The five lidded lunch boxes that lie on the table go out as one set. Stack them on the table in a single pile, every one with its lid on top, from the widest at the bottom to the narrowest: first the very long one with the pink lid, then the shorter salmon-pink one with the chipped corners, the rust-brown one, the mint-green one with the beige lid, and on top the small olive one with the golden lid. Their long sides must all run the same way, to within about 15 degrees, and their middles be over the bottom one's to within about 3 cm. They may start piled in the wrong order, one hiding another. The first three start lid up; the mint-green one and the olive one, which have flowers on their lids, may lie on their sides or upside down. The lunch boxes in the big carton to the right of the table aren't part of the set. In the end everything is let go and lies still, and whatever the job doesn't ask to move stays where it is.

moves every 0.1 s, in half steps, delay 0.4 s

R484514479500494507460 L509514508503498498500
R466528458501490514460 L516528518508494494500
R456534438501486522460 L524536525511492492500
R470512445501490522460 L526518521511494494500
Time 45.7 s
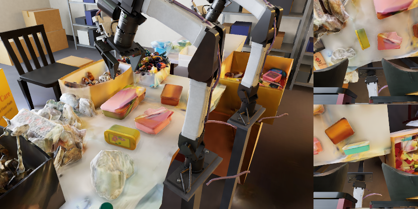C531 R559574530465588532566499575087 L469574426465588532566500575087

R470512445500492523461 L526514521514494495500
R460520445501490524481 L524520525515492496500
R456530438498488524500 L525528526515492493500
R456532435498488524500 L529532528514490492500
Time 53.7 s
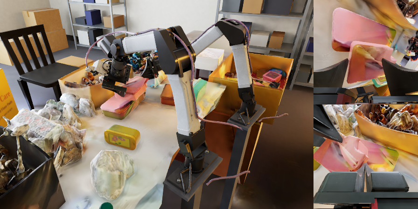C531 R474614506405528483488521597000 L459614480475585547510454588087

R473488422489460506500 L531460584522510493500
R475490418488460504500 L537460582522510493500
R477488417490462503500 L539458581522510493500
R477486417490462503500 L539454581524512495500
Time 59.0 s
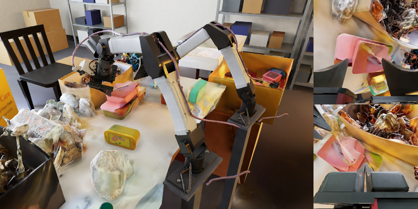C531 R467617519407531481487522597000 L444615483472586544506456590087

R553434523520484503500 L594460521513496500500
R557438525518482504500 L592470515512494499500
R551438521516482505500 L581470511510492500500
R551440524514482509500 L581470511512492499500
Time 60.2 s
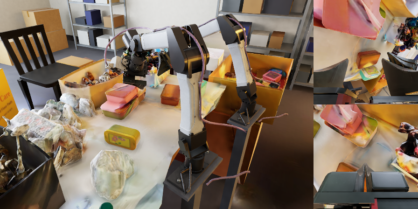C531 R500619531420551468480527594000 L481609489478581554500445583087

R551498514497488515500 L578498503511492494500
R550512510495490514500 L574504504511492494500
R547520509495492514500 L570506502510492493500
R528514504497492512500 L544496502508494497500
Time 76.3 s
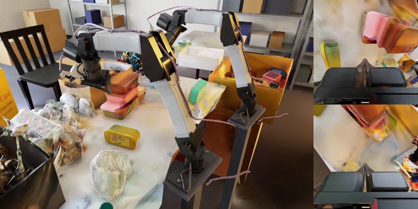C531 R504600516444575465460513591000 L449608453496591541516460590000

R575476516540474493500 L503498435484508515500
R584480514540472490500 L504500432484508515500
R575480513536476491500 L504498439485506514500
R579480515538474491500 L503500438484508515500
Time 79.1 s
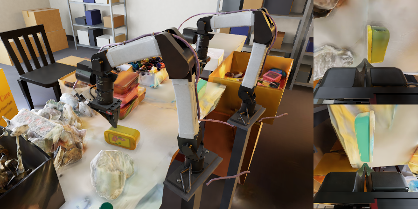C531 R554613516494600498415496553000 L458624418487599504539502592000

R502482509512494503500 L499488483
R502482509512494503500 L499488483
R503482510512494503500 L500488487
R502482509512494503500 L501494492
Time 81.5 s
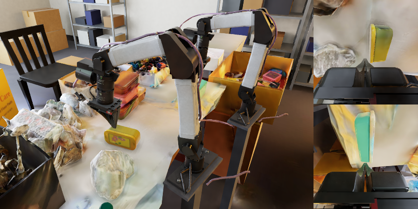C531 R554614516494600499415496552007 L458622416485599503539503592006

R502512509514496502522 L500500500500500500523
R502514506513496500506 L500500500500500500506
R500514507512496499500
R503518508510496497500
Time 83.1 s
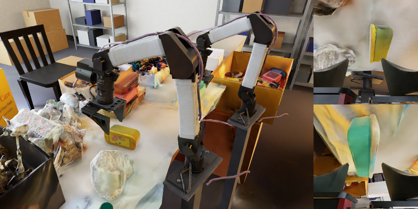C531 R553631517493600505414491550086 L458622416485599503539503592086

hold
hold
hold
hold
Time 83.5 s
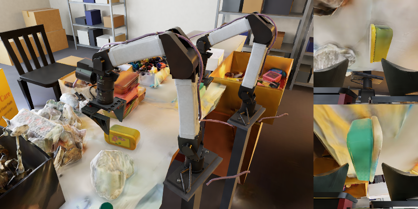C531 R554633517492600504414491550086 L458622416485599503539503592086

hold
R501498504
R501496504
R501496504
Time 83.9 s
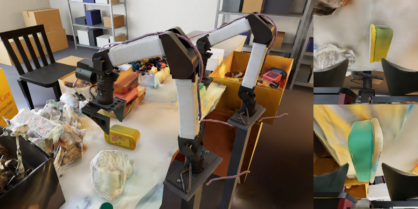C531 R553634517492600503414492550086 L458622416485599503539503592086

R501496504
R500496503
R500496503
R500496503
R500496503
R500496503
R500496503
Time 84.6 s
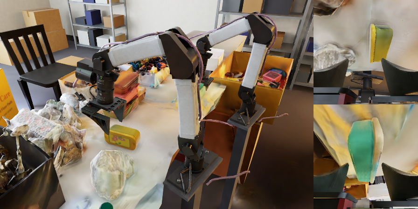C531 R554634517492600504414491550086 L458622416485599503539503592086

R500496503
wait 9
R501496504504500499460
R502494509508500497460
R500496507508500497460
R499496506506500498460
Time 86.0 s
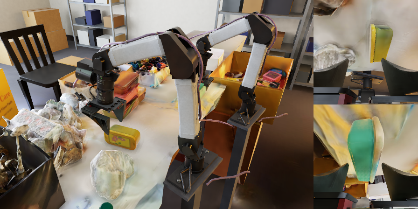C531 R554634517493600504413491549087 L458622416485599503539503592086

R499498506504500499460
R501498504503500500460
R496458508506500505490
R491420512510500510490
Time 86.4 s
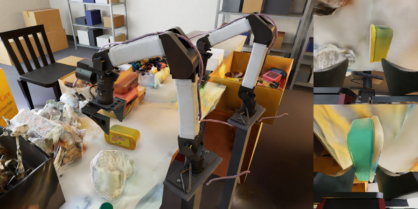C531 R554633518493600506413491549049 L458622416485599503539503592086

R484380512515498519490
R475360514519496528490
R468360507520496533490
R462368499519496531490
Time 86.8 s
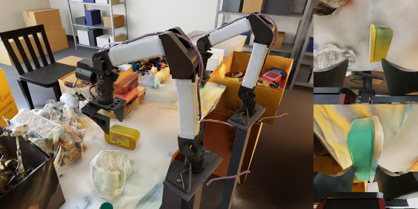C531 R554631517493600507413491548049 L458622416485599503539503592086

R436390491516498528490
R418408487515500526490
R411436485511504524490
R412458489507508520490
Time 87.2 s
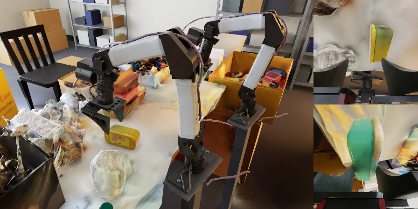C531 R552611518481597514414476545049 L458622416485599503539503592086

R418472492507510515490
R418472492508508517490
R414468490510508520490
R416466491509508521490
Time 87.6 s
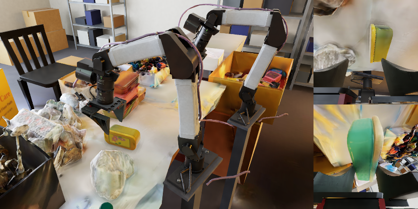C531 R539598515466592521417460538049 L458622416485599503539503592086

R416466491509508521490
R416466491509508521490
R417468490507506520490
R416468489507506520490
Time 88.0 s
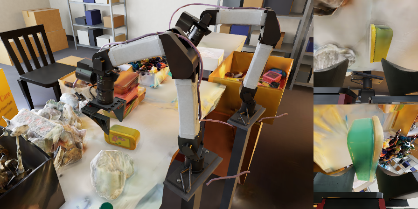C531 R526595512458587524420451536049 L458622416485599503539503592086

R412468489509506521490
R414468490510506520490
R416468489510506520490
R414468490509506521490
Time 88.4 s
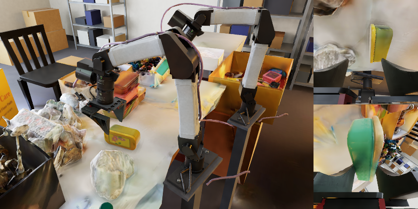C531 R513591509449582527425442533049 L458622416485599503539503592086

R417466490509506521490
R414468490509506521490
R413468488509506521490
R416468489509506521490
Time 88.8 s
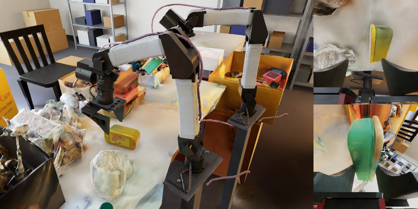C531 R500587506441575531431434529049 L458622416485599503539503592086

R416470489510504520490
R413468488511504522490
R417468490510504520490
R415478487512502519490
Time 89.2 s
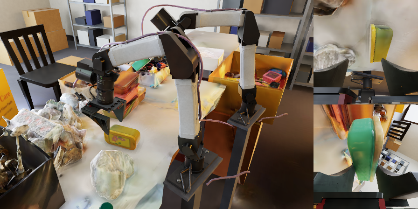C531 R486584503433567534438426526049 L458622416485599503539503592086

R415482487512502519490
R423488488509502516490
R442510489507500510490
R455520494503500508490
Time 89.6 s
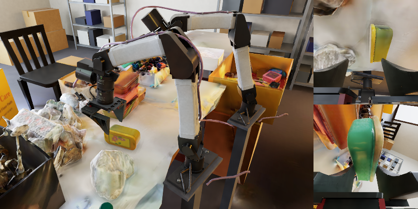C531 R473580501427558536447418522049 L458622416485599503539503592086

R466526495
R474534495
R476540495
R479542496
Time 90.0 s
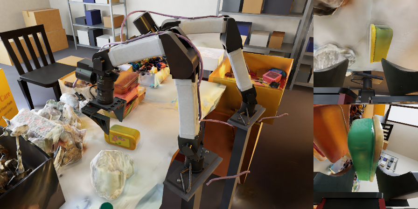C531 R463580498422551537453414519049 L458622416485599503539503592086

R482544496500500497490
R482542496
R484542495
R482542493
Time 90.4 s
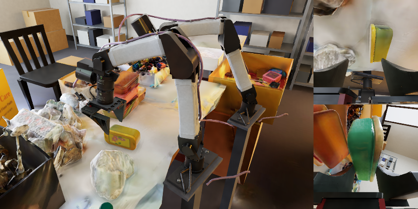C531 R459582498421548537455412518049 L458622416485599503539503592086

R485540494
R488536494
R489530496
R490526497
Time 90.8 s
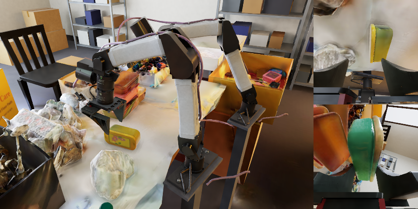C531 R458584498420548537456412518049 L458622416485599503539503592086

R490526497
R489526496
R490526497
R490526497
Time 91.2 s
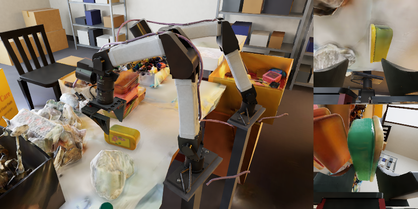C531 R458585497420548537455412518049 L458622416485599503539503592086

R490526497
R490526497
R489526496
R492524496
R496514498
R498504501
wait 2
R506498501501502504490
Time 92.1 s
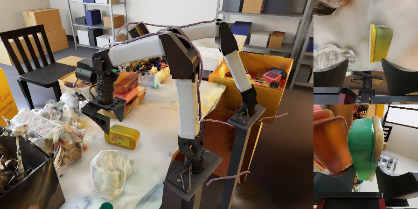C531 R457588497421549536454413518049 L458622416485599503539503592086

R511494502500502507490
R516506501
R516500501502502506490
R513490500502502509490
R513482500500502507490
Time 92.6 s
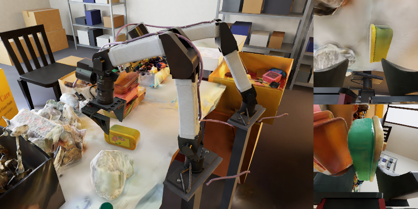C531 R456590497421549536455413518049 L458622416485599503539503592086

R513484500
R512488499
R509492498498500501490
R509498498499500498490
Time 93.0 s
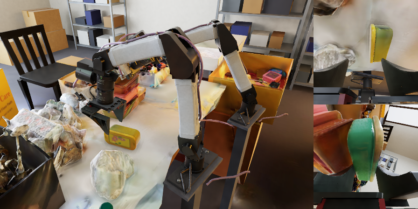C531 R457596497421548538455413518049 L458622416485599503539503592086

R508504497
R508508497499500496490
R508508497
R508506497
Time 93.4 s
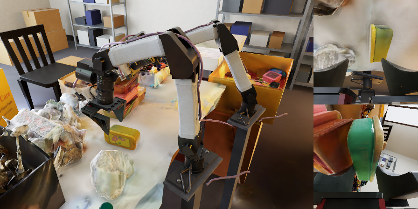C531 R457597497421547538456412517049 L458622416485599503539503592086

R508506497
R508506497
R508506497
R506506498
R506506498
R506506498
R506506498
R506506498
R506506498
R506506498
R506506498
R504506499
R502506499
R502506499
R502506499
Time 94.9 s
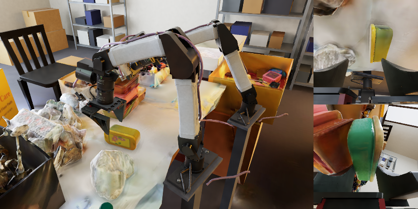C531 R457597497421548538455412517049 L458622416485599503539503592086

R502506499
R502506499
R502506499
R502506499
R502506499
R500506500
R500506500
R500506500
R503500500497500500523 L498500501
R506494501497500502523 L500500503
R504492502497500502520
R494468502498500511500
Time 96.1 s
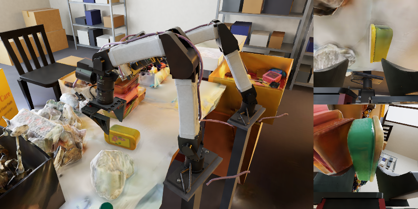C531 R457597497421548538455412517049 L458622416485599503539503592086

R506458498498500511500
R520450493498502511500
R535440486498502511500
R540430480500500513500
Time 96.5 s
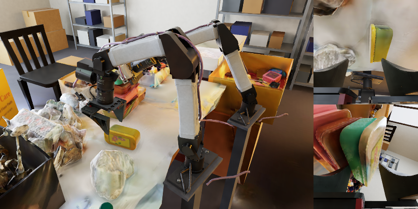C531 R459601496423552537451415518071 L458622416485599503539503592086

R549414475502500516500
R555406476503502518500
R558418506502502516500 L504496509
R556434540502504516500 L509492516502502499500
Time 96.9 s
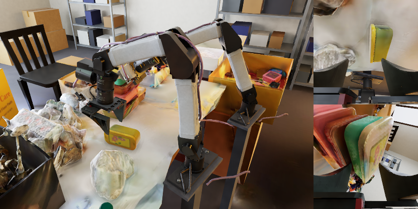C531 R464601494425555536449416520071 L458622416485599503539503592086

R556452563502502513500 L513488520
R534458557504502512500 L512488519
R533456553507498512500 L507482520
R539456548505496514500 L506476521502500503500
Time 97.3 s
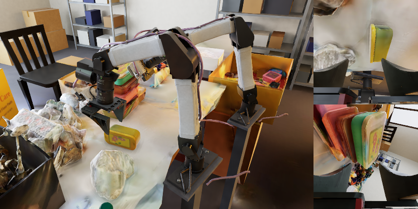C531 R474594490423554535450416520071 L458622416485599503539503592086

R550456555507496512500 L504472522504500505500
R553450560507496512500 L503470523503500508500
R552450558508496514500 L503468520504498509500
R550454555507494512500 L503464520504498509500
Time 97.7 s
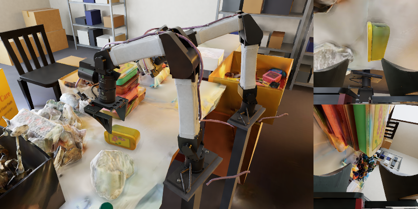C531 R483594499424554536451416522071 L460622418487599503539503592086

R550458555508494511500 L505466519503498508500
R551460554508492511500 L506470518502500506500
R550462552508492511500 L508474517502500506500
R548460554508492511500 L508474517502500506500
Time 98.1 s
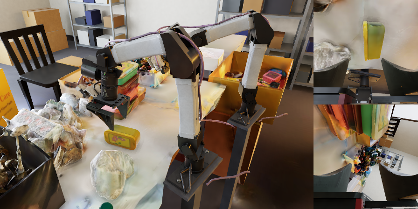C531 R495593508424553537452416523071 L461621420486599503539502592086

R548458554508492511500 L509474516502498506500
R547460552510492510500 L509476516502498506500
R549462551512490509500 L510484513
R552466551510490507500 L511492512501500504500
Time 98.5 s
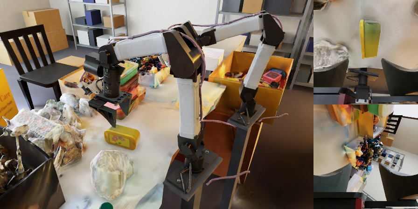C531 R507593517424554537452416524071 L463619423486599504539502592086

R550466550510490507500 L514498509
R549464548510488507500 L512508506500500500500
R546464548512488509500 L510514500
R541466544513488508500 L506516498
